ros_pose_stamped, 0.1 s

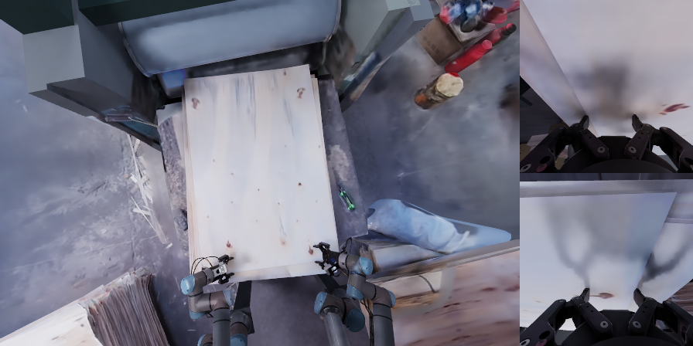R 353 -216 114, 11 64 -76, -99 12 -5, 88. L 389 281 114, -9 -64 -77, 98 -20 5, 88. Camera 778 36 1390, 10 -2 -99, -21 -98 0
right_pose: {position: {x: 0.3529, y: -0.2156, z: 0.1140}, orientation: {x: -0.629, y: 0.698, z: 0.211, w: 0.271}}
right_gripper: {position: 0.0876}
left_pose: {position: {x: 0.3892, y: 0.2813, z: 0.1143}, orientation: {x: 0.733, y: 0.589, z: -0.248, w: 0.235}}
left_gripper: {position: 0.0876}

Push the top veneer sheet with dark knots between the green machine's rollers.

right_pose: {position: {x: 0.3743, y: -0.2214, z: 0.1140}, orientation: {x: -0.634, y: 0.693, z: 0.213, w: 0.269}}
left_pose: {position: {x: 0.4031, y: 0.2758, z: 0.1152}, orientation: {x: 0.730, y: 0.592, z: -0.247, w: 0.236}}
